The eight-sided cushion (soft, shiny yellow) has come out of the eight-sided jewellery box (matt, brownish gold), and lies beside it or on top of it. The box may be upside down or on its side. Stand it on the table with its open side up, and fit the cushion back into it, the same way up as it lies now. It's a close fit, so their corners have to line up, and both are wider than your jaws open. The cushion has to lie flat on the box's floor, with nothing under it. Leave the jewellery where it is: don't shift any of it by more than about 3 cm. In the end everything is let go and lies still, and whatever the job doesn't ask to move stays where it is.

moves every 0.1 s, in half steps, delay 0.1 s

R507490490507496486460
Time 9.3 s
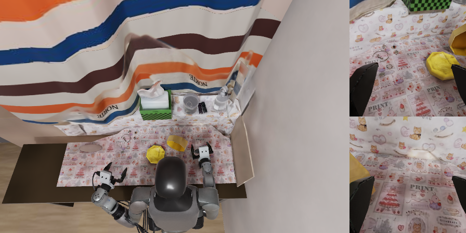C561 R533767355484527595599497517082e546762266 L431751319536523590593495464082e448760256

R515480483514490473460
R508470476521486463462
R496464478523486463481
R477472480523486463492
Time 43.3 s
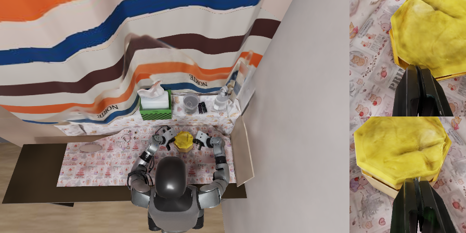C561 R524780362424558529536500593000e559748303 L503782365565570529543498410000e454752311

R489494507504498506500 L533500488503512492500
R489494509504498506500 L533498490502510494500
R489492509506498506500 L533498490502510494500
R489488509506498504500 L533494490502510494500
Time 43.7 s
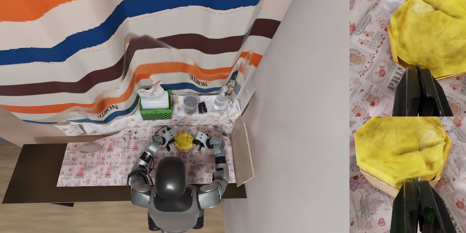C561 R524782361424558528536501593000e559749303 L503784365565570529543498410000e454752311

R489484509506498504500 L533490490503510492500
R489484507504498504500 L533490488500510494500
R489484507504498506500 L533490488500510494500
R489484507504498506500 L533490488500510494500
R489482507504498506500 L533490488500510494500
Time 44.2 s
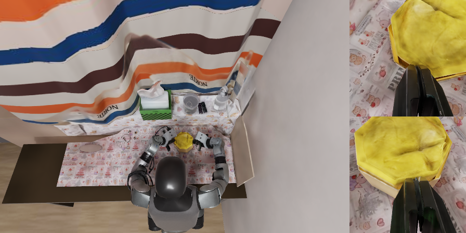C561 R524782361424558529536501593000e559749303 L503785365565570529543498410000e454753311

R489482507504498506500 L533490488500510494500
R489482507504498506500 L533490488502510494500
R493482510504498506500 L525492488500510494500
R499484510506498506500 L517492489500510494500
R503486512506498504500 L511494491500510494500
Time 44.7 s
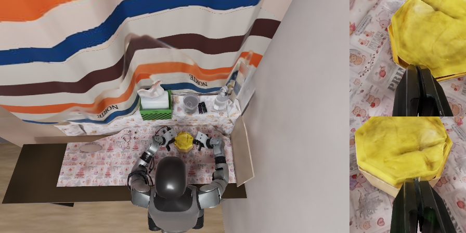C561 R524783361423558528535501594000e559749303 L503785365566569529542498409000e454753311

R509486513506500504500 L505496492500510494500
R513488515 L500496494500508494500
R517488515504504504500 L494498496500506496500
R525480514502504504500 L486490497
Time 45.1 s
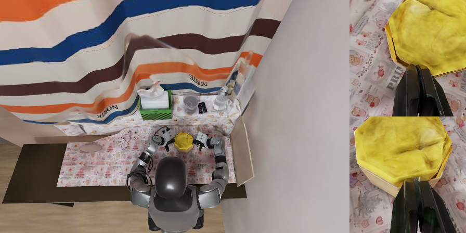C561 R525783361422557526532500595000e559748304 L502784364568568527539497408000e452752310

R535472514502506502500 L480482499
R552450502502506502540 L473460484500502496540
R559428490504504504540 L470440470502502496540
R568406473506504504533 L463418453502504496534
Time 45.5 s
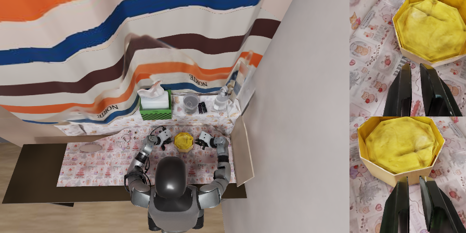C561 R530780360423558526533501594021e562746303 L496781363568568527539497408020e448751309

R573394463506504506514e571454453 L462406445502504496515
R548420477506504506500e552460470 L479434458
R514450495503500508500 L500466478
R495478508503502508500 L509490493
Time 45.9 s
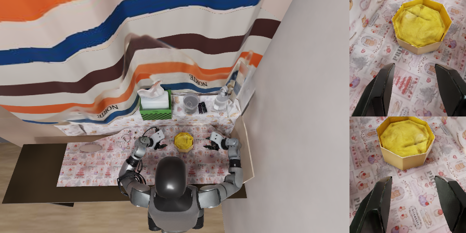C561 R541767354423557527533500594044e571741297 L489769356569567527539498408044e440748306

R507482511504504502500 L506496496
R509482511504506502500 L506496496
R509484509 L506498498
R509484511504504502500 L506498498
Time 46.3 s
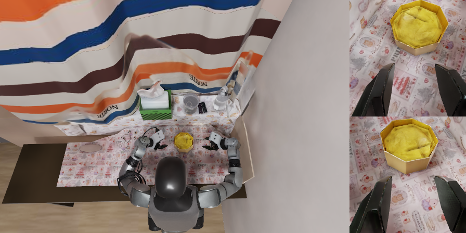C561 R540767354421556526532501595044e571741297 L489768355569567527539497408044e440748306

R511484511504504502500 L506498498
R511484511504506502500 L506498498
R509484511504506500500 L506498498
R509482511504504500500 L506498498
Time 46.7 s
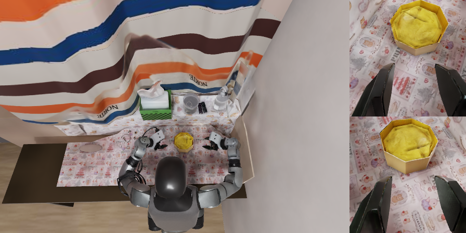C561 R540767354421556526532502595044e571741297 L489768355569567527539497408044e440748306

R511484509504504502500 L506498498
R511484509504504502500 L504498498
R511484511506506502500
R511484511504506502500
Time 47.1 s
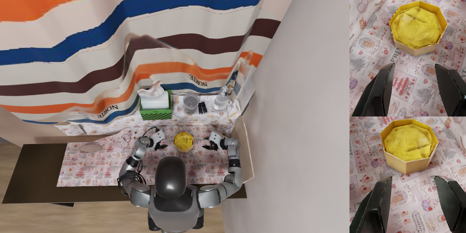C561 R540767354421556526532502595044e571741297 L489768355569567527538497408044e440749306

R511482511504506502500
R511482511504504502500
R511482511504506502500
R511482513506506502500
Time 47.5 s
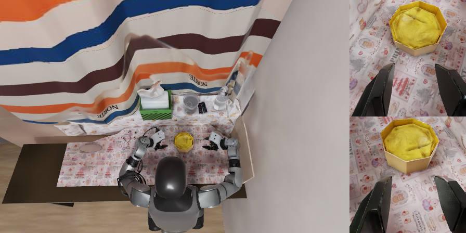C561 R540767354422556526532502595044e571741297 L490768355569567527538497408044e440749306

R509482511506504500500
R509482511504504502500
R509482511504504502500
R511482511504506502500
R511484511504506500500
R511484511504506502500
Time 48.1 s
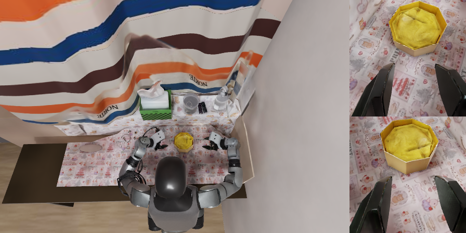C561 R540767354421556526532502595044e571741297 L490768355570567527538497408044e440749306

R511484511504504502500
R511484511504504502500
R511482511506506500500
R509482511506504500500
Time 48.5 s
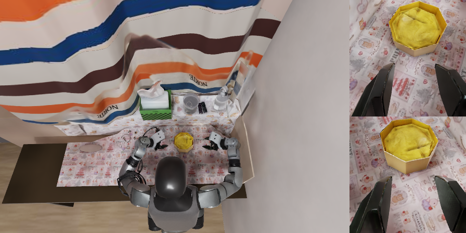C561 R540767354421556526532502595044e571741297 L490768355570567527538497408044e440749306

R509482511506504502500
R511484511504506502500
R511484511504506502500
R511482511504506502500
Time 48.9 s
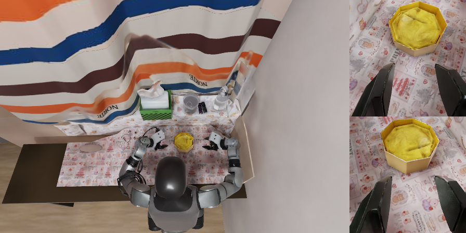C561 R540767354421556526532502595044e571741297 L490768355570567527538497408044e440749306

R511482511504506502500
R511482511504506502500
R497480508504516502500
R488478505506524502500
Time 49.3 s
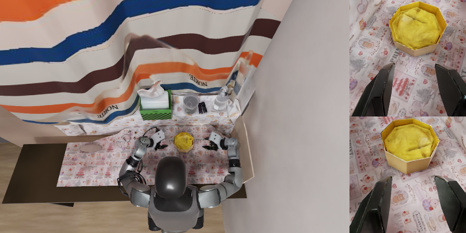C561 R539767354422557526533502594044e571741296 L490768355570567527538497408044e440749306

R484474503506526500500
R493470510508518501500
R497474510506516500500
R501478510504518502500
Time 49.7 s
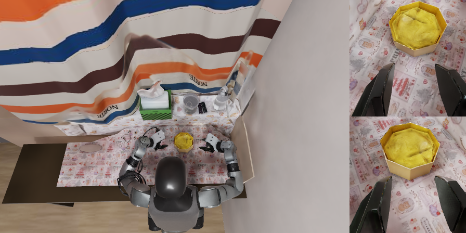C561 R535767353425557533541502591044e572742292 L490768355570567527538497408044e440749306

R499478508504520502500
R497478508504520502500
R496478506504518500500
R499480508504516500500
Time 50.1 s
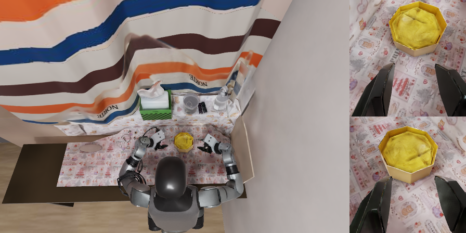C561 R533766352427557539548501588044e572743290 L490768355570567527538497408044e440749306

R505482508504512500500
R511486511504508502500
R513486511504506502500
R513486511504506502500
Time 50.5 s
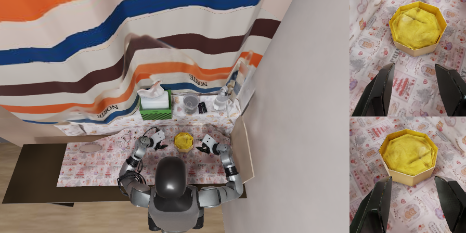C561 R531765352429557542552501585044e572744290 L490768355570567527538497408044e440749306

R513486511504506500500
R513486511504506500500
R513486511504506500500
R513486511504506500500
R513486511504506500500
R511488509
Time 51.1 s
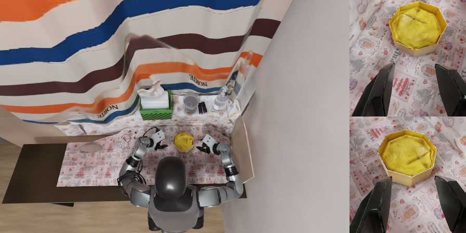C561 R532765353430556543553501585044e572744290 L490768355570567527538497408044e440749306

R510490507
R510490507
R510490507
R510492507
R510490507
R510492507
R510492507
R510492507
R510490507
R510492507
R508492505
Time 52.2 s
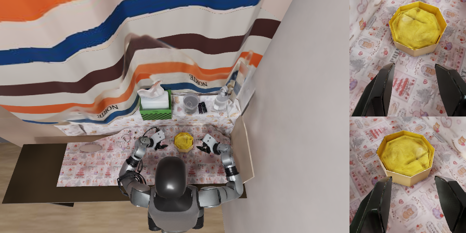C561 R532764353430556544553500585044e572744289 L490768355570567527538497408044e440749306

R508494505
R508494505
R508494505
R508494505
R508494505
R504496504
hold
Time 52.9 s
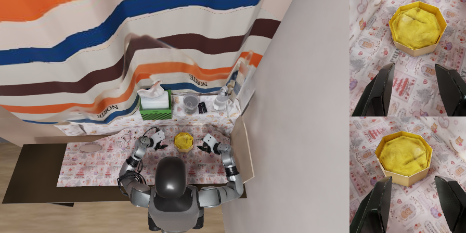C561 R533764353430556545554500584044e572744289 L490768355570567527538497408044e440749306

hold
hold
hold
hold
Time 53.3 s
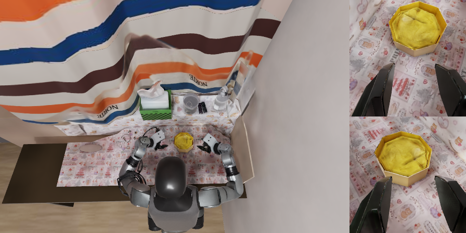C561 R533764353430556545554500584044e572744290 L490768355570567527538497408044e440749306

hold
hold
hold
hold
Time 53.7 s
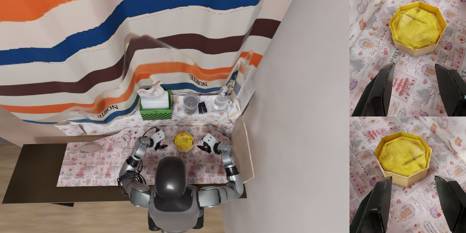C561 R533764354430556545554500584044e572744290 L490768355570567527538497408044e440749306

done
